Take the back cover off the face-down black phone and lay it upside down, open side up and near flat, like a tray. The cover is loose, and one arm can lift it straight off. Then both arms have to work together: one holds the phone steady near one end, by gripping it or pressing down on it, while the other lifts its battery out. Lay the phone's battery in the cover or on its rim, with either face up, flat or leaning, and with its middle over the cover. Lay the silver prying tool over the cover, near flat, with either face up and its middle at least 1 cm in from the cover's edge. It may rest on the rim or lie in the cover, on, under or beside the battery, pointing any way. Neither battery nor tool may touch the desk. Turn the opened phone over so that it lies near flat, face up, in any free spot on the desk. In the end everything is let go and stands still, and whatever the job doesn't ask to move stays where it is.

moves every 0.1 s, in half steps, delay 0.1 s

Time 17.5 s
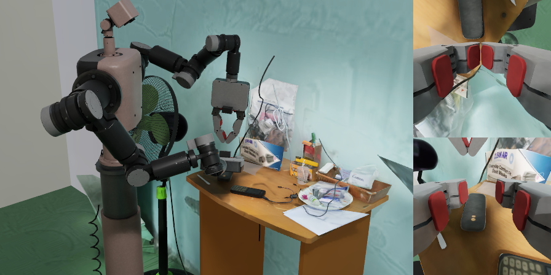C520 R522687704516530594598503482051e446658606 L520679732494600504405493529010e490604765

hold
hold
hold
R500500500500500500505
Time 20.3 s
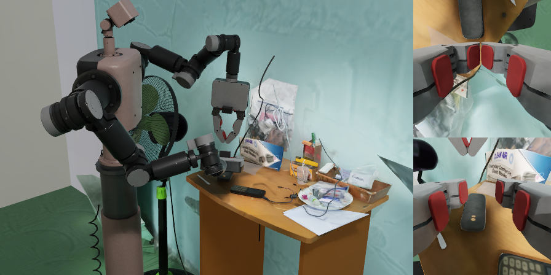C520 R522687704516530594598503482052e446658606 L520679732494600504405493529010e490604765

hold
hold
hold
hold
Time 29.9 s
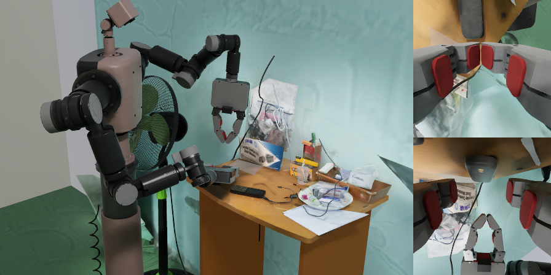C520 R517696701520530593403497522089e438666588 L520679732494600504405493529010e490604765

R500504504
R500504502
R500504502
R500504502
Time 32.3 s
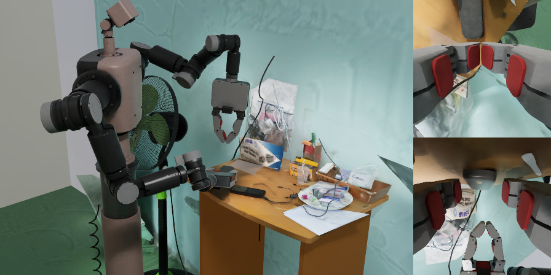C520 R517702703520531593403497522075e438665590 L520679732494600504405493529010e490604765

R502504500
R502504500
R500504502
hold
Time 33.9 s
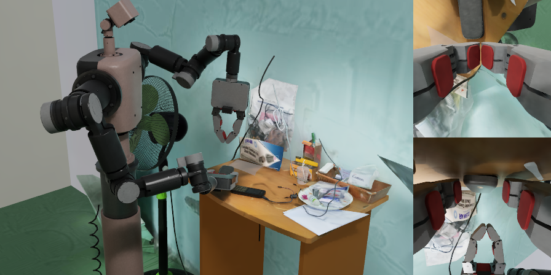C520 R517704704520531593403497522075e439665591 L520679732494600504405493529010e490604765

hold
R500500502
R502500504500500500491
R503502506500500500491
R503500506500500500495
R503500506500500500493
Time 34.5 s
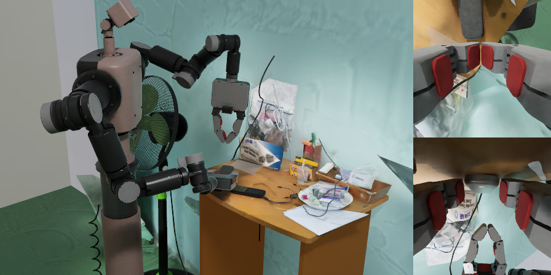C520 R518704704521530593403497523063e439665592 L520679732494600504405493529010e490604765

R503500506
R501500506500500500496
R500500504500500500492
R500500502500500500510
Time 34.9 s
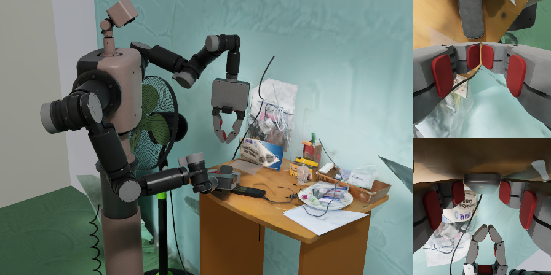C520 R519704705521531593403497523051e440665592 L520679732494600504405493529010e490604765

hold
hold
R500500500500500500506
hold
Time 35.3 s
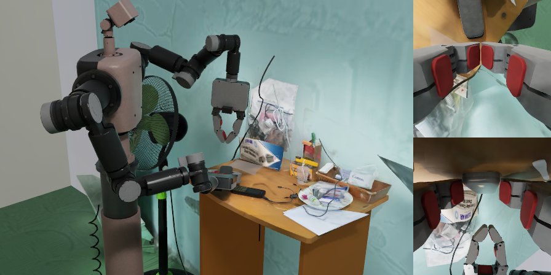C520 R519704705521530593403497523052e440665592 L520679732494600504405493529010e490604765

R500494500
R500490500500500500505
R500482500500500500505
R502474500500500500505
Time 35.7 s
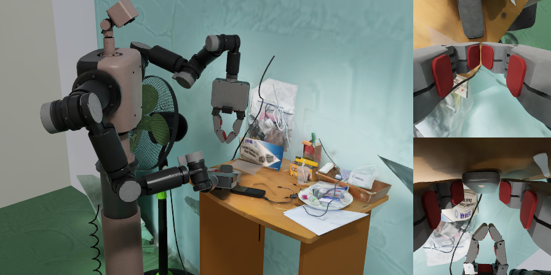C520 R519703706521530593403497523052e440665592 L520679732494600504405493529010e490604765

R510462495
R517454490
R525444487
R527438487
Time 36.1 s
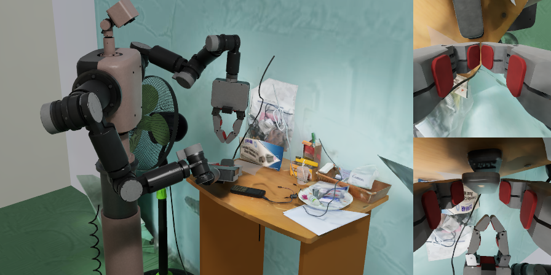C520 R521695704521531593403496523052e441664591 L520679732494600504405493529010e490604765

R517462492507508525500
R506490497514518555500
R502500500518526575500
R500498500519528586500
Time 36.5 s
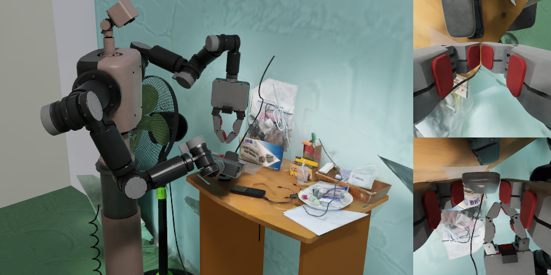C520 R523688703521530593410468530052e444661591 L520679732494600504405493529010e490604765

R500498500520530590500
R500500500519530588500
R500498502521530588500
R502498502521530588500
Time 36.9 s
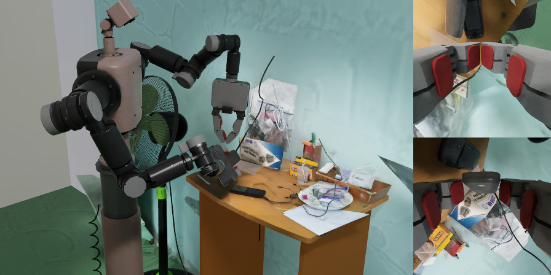C520 R523688703521531593460416537052e443662595 L520679732494600504405493529010e490604765

R502498500521530588500
R500498500522530590500
R500500502520530590500
R500498502519530588500
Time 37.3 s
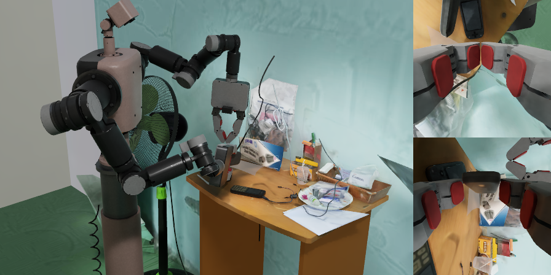C520 R523688703521531593532408523052e443662599 L520679732494600504405493529010e490604765

R500498500521530588500
R502498500522530590500
R502498502521530588500e502498504
R502496502521530588500e500500500
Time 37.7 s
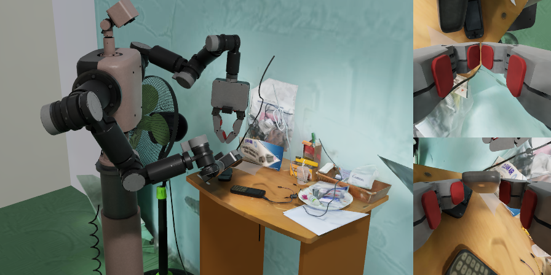C520 R523688703521531593586450497052e442661604 L520679732494600504405493529010e490604765

R498502498516526579500
R500498500515522565500
R500498502508512533500
R502500500501502506500e503502490
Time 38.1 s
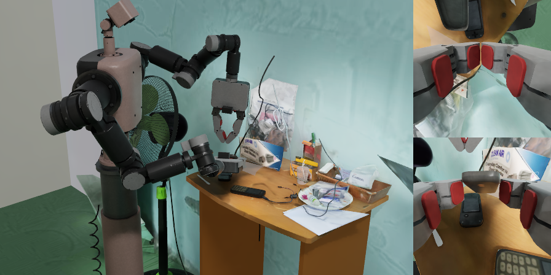C520 R523688703521531593597501478052e442661606 L520679732494600504405493529010e490604765

Re503502486
hold
hold
hold
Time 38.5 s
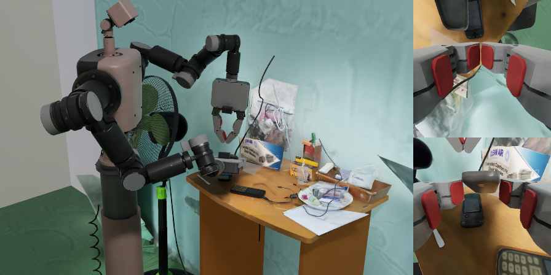C520 R523688703521531593597503477052e442661605 L520679732494600504405493529010e490604765

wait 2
R508502499500504502500e498502498
R532510497502512502500e492508499
R557518490502522500500e484512498
R571520484502530500500e474518497
R576516480504532498500e470520497
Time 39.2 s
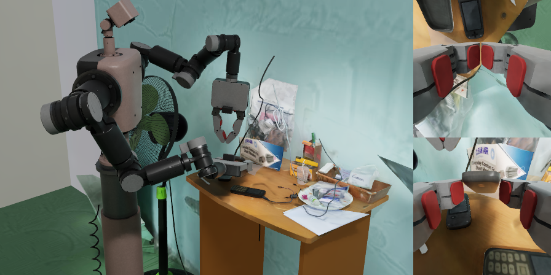C520 R533690702532530590594504465052e440663604 L520679732494600504405493529010e490604765

R570510478506532497500e470520497
R560504478506528497500e472518497
R542498481506522495500e476514497
R525496487504514498500e484510498
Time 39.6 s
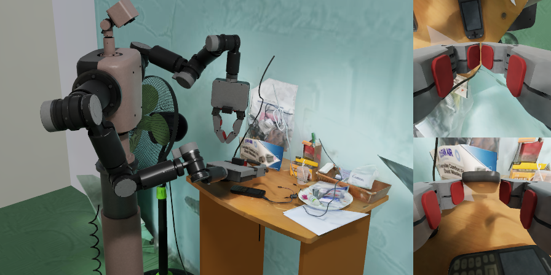C520 R547691697552526581584503445052e435666604 L520679732494600504405493529010e490604765

R506500497e494504499
hold
hold
hold
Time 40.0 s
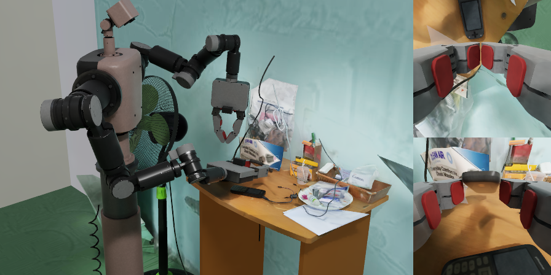C520 R549691696556524580581503442052e433667603 L520679732494600504405493529010e490604765

hold
R500506500
R500510500
R500516502
R502522502e508500479
R502524502e509500475
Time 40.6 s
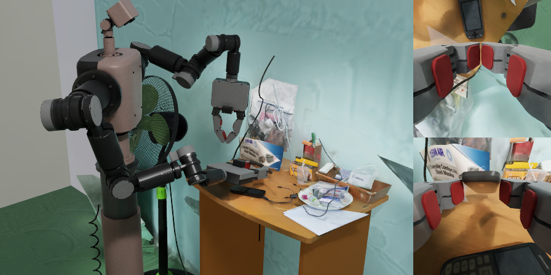C520 R549693696556524579581504442052e433667603 L520679732494600504405493529010e490604765

R500526502
R500526502
R500524502
R502524502
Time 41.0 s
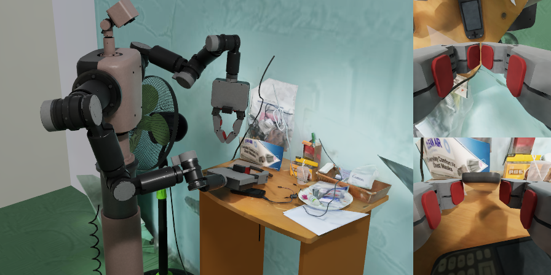C520 R549698697556524580581504442052e434667600 L520679732494600504405493529010e490604765

R502524502
R500522502500498500506
R502518500500498500506
R502510498500500500508
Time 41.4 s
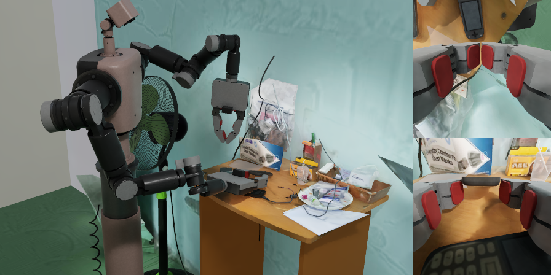C520 R549703698555524580582503443054e436666599 L520679732494600504405493529010e490604765

R500502498500502500511
R500500498500500500510
R498500500500500500510e503500490
R498496498500500500509
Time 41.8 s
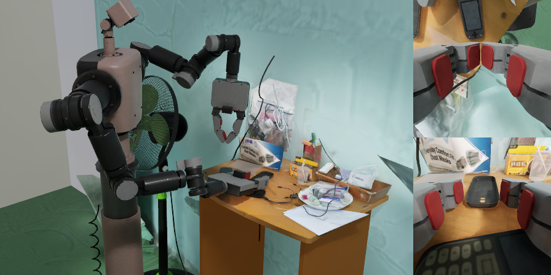C520 R550704697555524580582504442066e436666598 L520679732494600504405493529010e490604765

R498494498500500500507
R498478496500500500510
R495464494500500500507
R493460491500500498515
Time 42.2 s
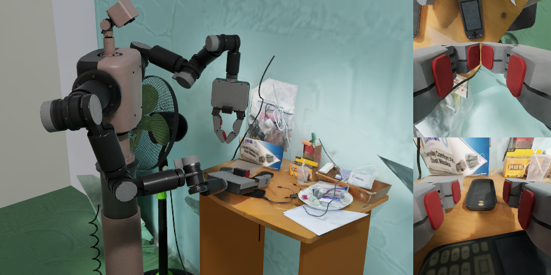C520 R550700696555524580581504442079e436667597 L520679732494600504405493529010e490604765

R491464489500500498512
R491466487500500500518
R490464485502500500514
R493478493502500500505
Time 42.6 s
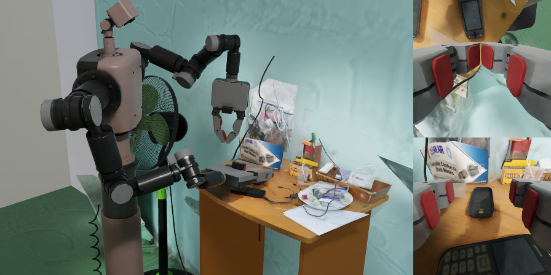C520 R548693693556524580582503442102e433668596 L520679732494600504405493529010e490604765

R496494498
hold
hold
hold
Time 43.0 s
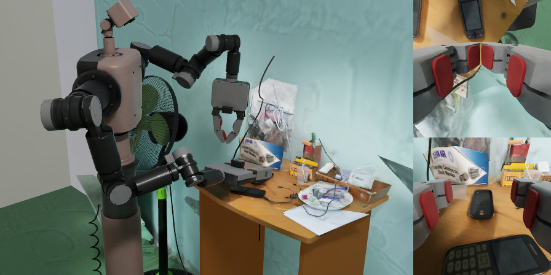C520 R547691693555524580582504442105e432669596 L520679732494600504405493529010e490604765

hold
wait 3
R491504513498494500500e510496499
R462512544492478503500e536482498
R429516568485460506500e562466495
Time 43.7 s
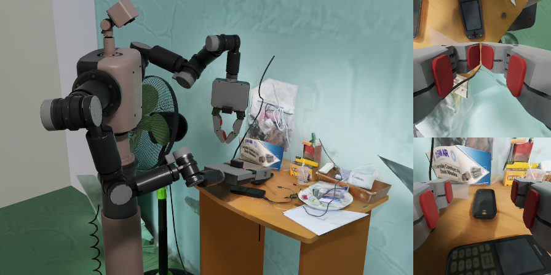C520 R545692695552525582584504446105e434668596 L520679732494600504405493529010e490604765

R405512568483450506500e580452494
R395504551483448506500e578446494
R405496530485454506500e566448495
R443492512490472501500e542464498
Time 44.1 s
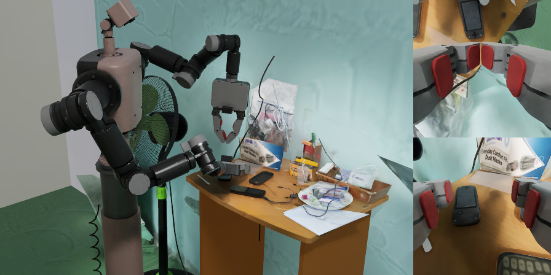C520 R524696707519538591598504478106e447659594 L520679732494600504405493529010e490604765

R480494502496490498500e516486498
hold
hold
hold
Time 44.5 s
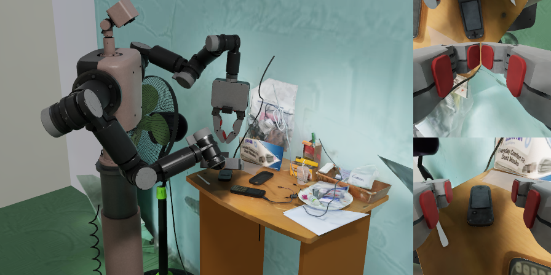C520 R519694708511541591599503487106e452656594 L520679732494600504405493529010e490605765

hold
L503532494500494500500e500518500
L510602485502482500500e498556498
L508654483504474502500e494580497
L499630490504480502500e492564497
L494560499502494502500e496530500
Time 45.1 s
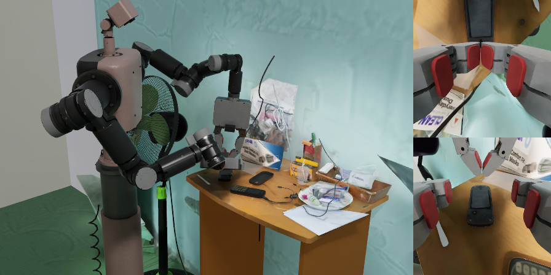C520 R519694708511541591599503487106e452656594 L521700728493600504402492517009e489614765

L498512502
hold
hold
hold
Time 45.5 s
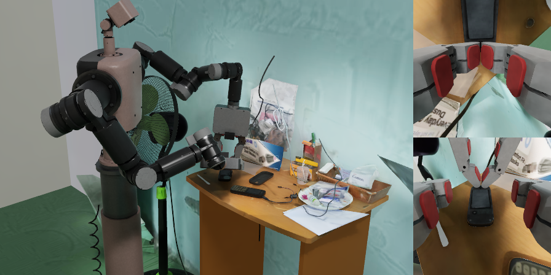C520 R519694708511541591599503487106e452656594 L520705728492600504402492516009e489618765

L500502500502498500500
L500504500
L500504500
L500506500
L500506500
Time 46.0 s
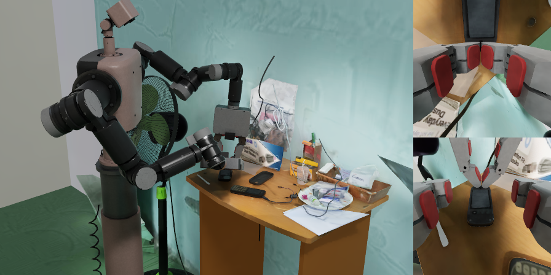C520 R519694708511541591599503487106e452656594 L521705729492600505401492515009e489618765

L500506500
L500500500
L500500500
L500500500
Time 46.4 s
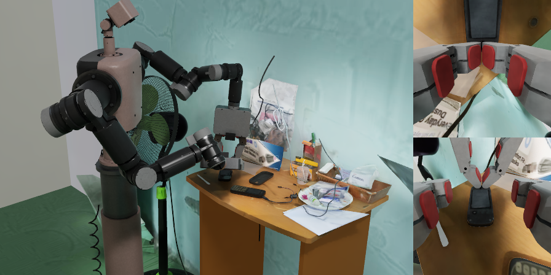C520 R519694708511541591599503487106e452656594 L521705728493600505401492515009e489618765

L500498500
hold
hold
L500502500
hold
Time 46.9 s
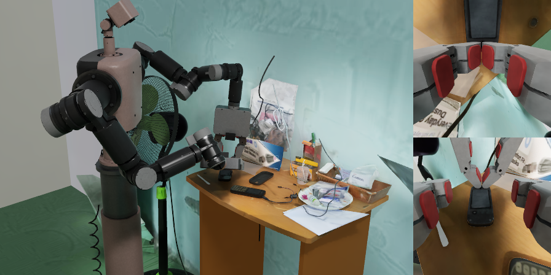C520 R519694708511541591599503487106e452655594 L521705728493600505401492514009e489618764

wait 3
R500502504500500502495
R501506508500500502495
R499510512500500500490
R500512516502498500487
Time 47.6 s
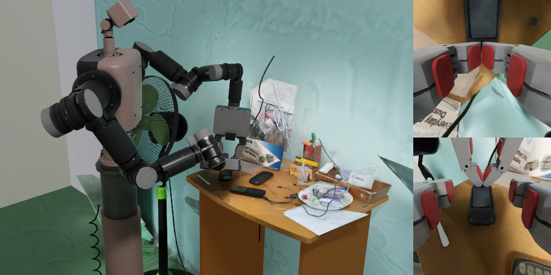C520 R519696709511541591599504487085e452655595 L521705728493600505401492514009e489617764

R500514518
R502514516500500500487
R502512516500500500478
R500512516500500500489
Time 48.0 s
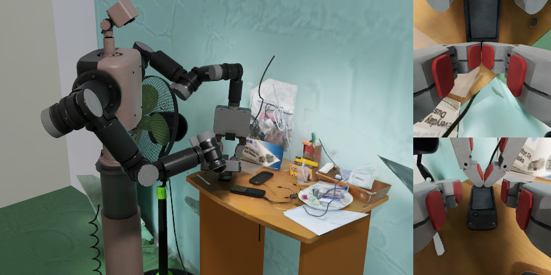C520 R518699713510541591599504488059e453654597 L521705728493600505401492514009e489617764

R501512512
R501512510500500500492
R499514510500500500489
R499514510
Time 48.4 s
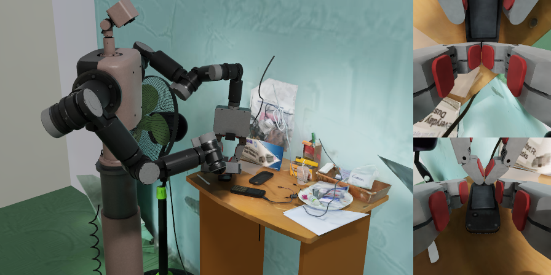C520 R518702715510541591599503488052e453653599 L521705728493600505401492514009e489617764

R501510506500500502492e510492497
R500506504e509490493
R500504502500500500509
R500500504
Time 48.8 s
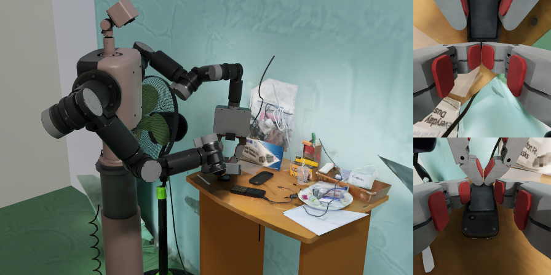C520 R519702717510540591599504487040e455652600 L521705729493600505401492514009e489617764

hold
R500500504
hold
hold
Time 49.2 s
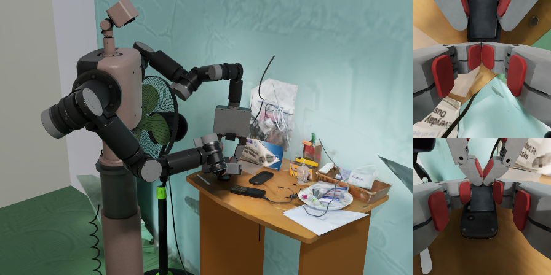C520 R519702717510540591599504487039e455652600 L521705729493600505401492514009e489617764

hold
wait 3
R500496498
R500492498
R500482498
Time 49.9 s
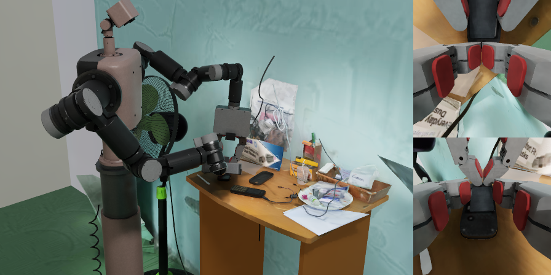C520 R520702717510540591599504487039e455652599 L521705729493600505401492514009e489617764

R499476494e504500479
R499464488e503500472
R496456484
R499472490
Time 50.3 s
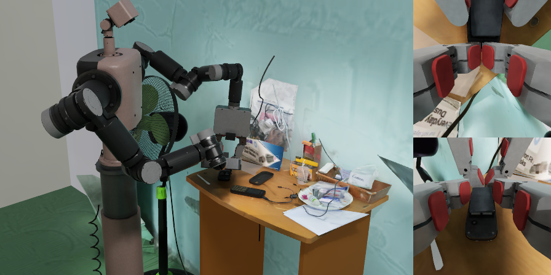C520 R519695716510540591599504487039e455652596 L521705729493600505401492514009e489617764

R500494496
hold
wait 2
R506502499e500500502
R520510500498506500500e495504509
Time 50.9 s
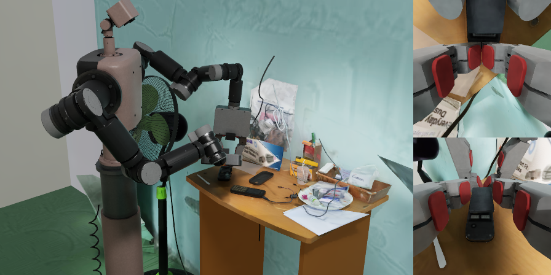C520 R519693715510540591599504487039e455652595 L521705729493600505401492514009e489617764

R536518498496516500500e485514514
R552518497496522500500e480520518
R561522491496526500500e477520527
R571516486498530500500e473520531
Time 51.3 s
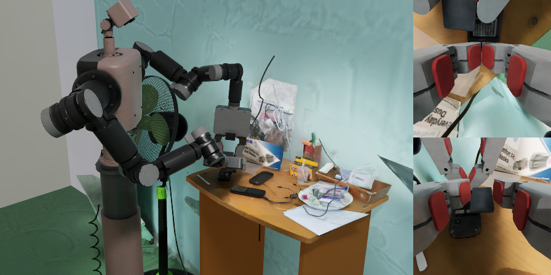C520 R528698714521543588597503475039e452655598 L521705729493600505401492514009e489617764

R575510482500532500500e471520533
R576502478502532500500e471518533
R572496474502530500500e473516531
R563492471502528498500e473514527
